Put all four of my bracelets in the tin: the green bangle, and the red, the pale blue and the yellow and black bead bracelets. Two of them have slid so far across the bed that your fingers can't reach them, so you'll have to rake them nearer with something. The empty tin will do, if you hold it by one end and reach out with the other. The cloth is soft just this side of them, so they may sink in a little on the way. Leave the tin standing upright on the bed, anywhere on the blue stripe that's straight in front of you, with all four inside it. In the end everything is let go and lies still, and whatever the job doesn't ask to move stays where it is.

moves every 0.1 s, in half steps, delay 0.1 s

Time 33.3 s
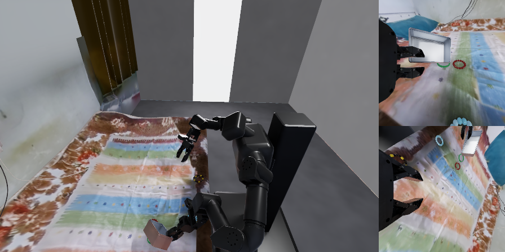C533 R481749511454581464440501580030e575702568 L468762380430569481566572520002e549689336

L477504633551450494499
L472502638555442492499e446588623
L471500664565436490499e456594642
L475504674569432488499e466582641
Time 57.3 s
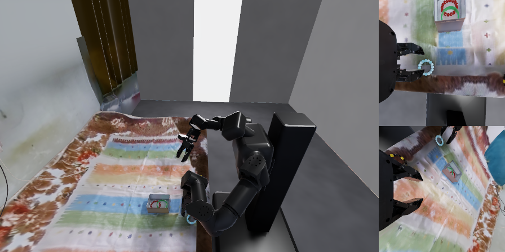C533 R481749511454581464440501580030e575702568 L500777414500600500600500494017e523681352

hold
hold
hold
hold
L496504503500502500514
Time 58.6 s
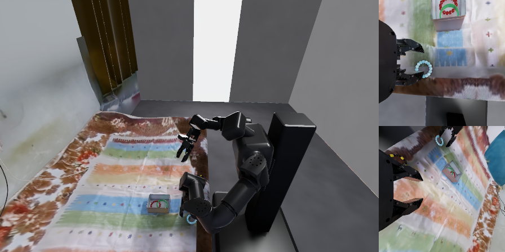C533 R481749511454581464440501580030e575702568 L498781415499600499600501494029e521679354

L497512501
L500510500
L503508499
L502508501e493492505
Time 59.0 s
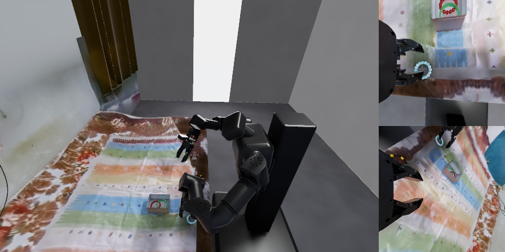C533 R481749511454581464440501580030e575702568 L497782415499600499600501494029e521680355

L502510501e493492505
L499506497
L499506497
L498506499
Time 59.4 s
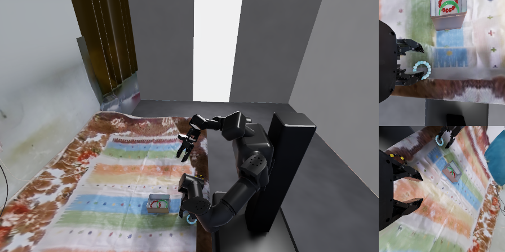C533 R481749511454581464440501580030e575702568 L498784415499600499600501494029e520679356

L500508500
L503508499
L503508499
L501508498e494494506
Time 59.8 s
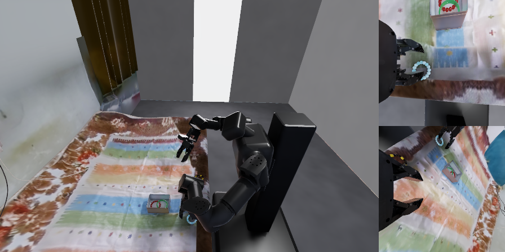C533 R481749511454581464440501580030e575702568 L497785415499600499600501494029e520679356

L501510498e494492506
L499506497
L498506499
L500506500
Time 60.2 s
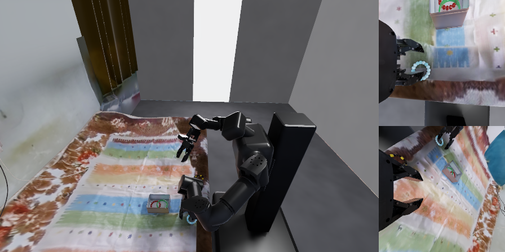C533 R481749511454581464440501580030e575702568 L497786415499600499600501494030e520679356

L500500500
hold
L500498500
hold
L500500500500500500470
L503500499500500500470
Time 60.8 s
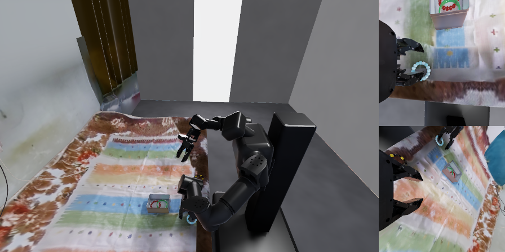C533 R481749511454581464440501580030e575702568 L497786415499600499600501494022e519678356

L500500500500500500479
L498500499500500500493
L499480497500500500493
L501460498500500500493
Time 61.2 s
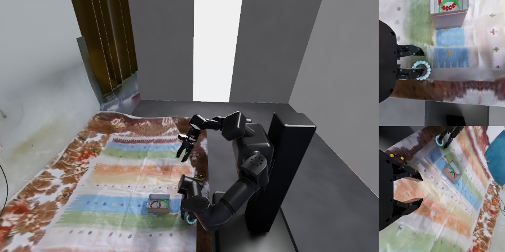C533 R481749511454581464440501580030e575702568 L498785415500600499600500494008e519677356

L482422508503500504493
L463394518503500506493
L417414539507498513493e476442519
L386448553509498516493e471458536
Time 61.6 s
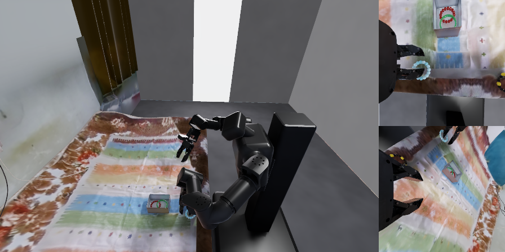C533 R481749511454581464440501580030e575702568 L491769419497600502600503494008e517670357

L372478557509498516493
L372494557509498516493
L375502557509496516493
L378502556510496515493
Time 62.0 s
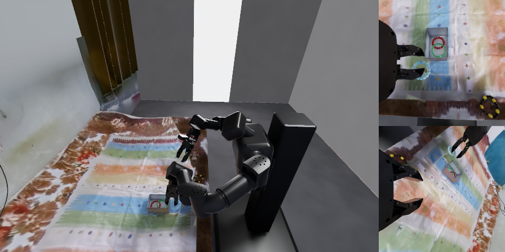C533 R481749511454581464440501580030e575702568 L464766431484598509599516496008e512667366

L397504550508498511493
L411502542506498510493
L441502529505498507493
L464502516504498505493e498516520
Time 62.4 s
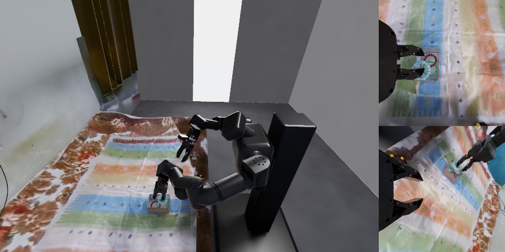C533 R481749511454581464440501580030e575702568 L446766440477596513597523498008e509669376

L484502509
L497502505
hold
hold
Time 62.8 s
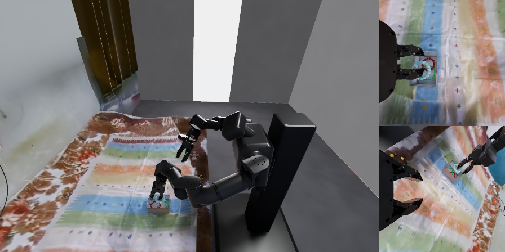C533 R481749511454581464440501580030e575702568 L444766441476596514597524499008e508671378

hold
L501512503
L499524502500502500493
L499542502500504500493
L500554500498504499493
L504556497498504499493
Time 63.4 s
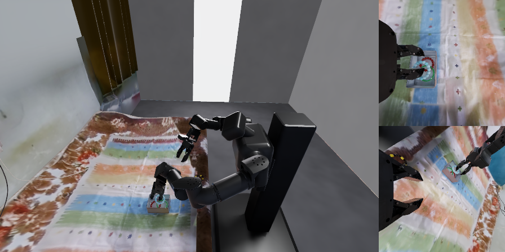C533 R481749511454581464440501580030e575702568 L443773442476596515597524497008e509674379

L501550498
L499536497498502499493
L501524498
L501510498
